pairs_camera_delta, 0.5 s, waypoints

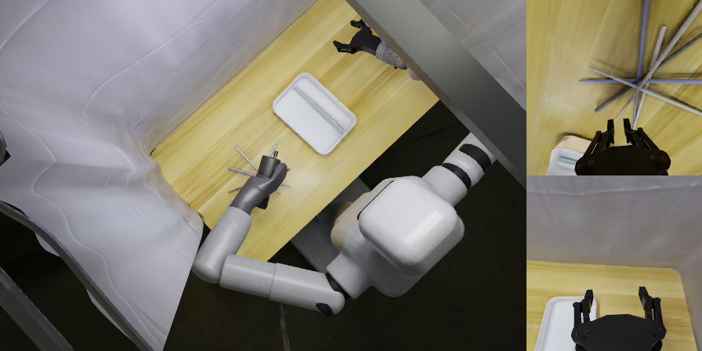R 245 -422 1145, -61 -52 60, 65 -76 1, 72. L 46 -20 1382, 11 -1 99, -95 -29 11, 16. Camera 1457, 0 -4 -100

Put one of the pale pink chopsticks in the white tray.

R: rotation rx=+0.0 ry=-0.1 rz=+0.0 | L: position x=-127 y=+92 z=+17 rotation rx=+4.7 ry=-1.9 rz=+33.0 grip=+1
